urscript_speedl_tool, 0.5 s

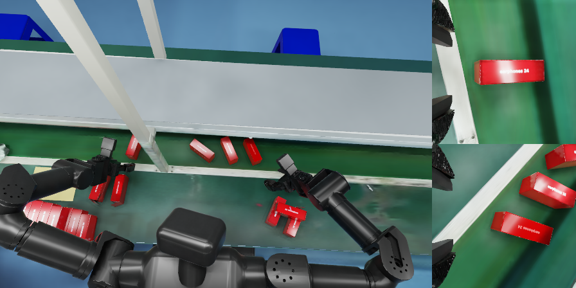R 265 1172 292, -32 87 38, 77 0 64, 64. L -404 1195 355, 11 90 42, 97 0 -26, 64. Camera 1277, 1 94 35, 100 -1 0

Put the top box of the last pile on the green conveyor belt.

speedl(in_tool([-0.140, -0.022, -0.190, 0.39, 0.00, -0.68]), a=5) # right
rq_move(56) # right
speedl(in_tool([0.000, 0.000, 0.000, 0.00, 0.00, 0.00]), a=5) # left
rq_move(56) # left
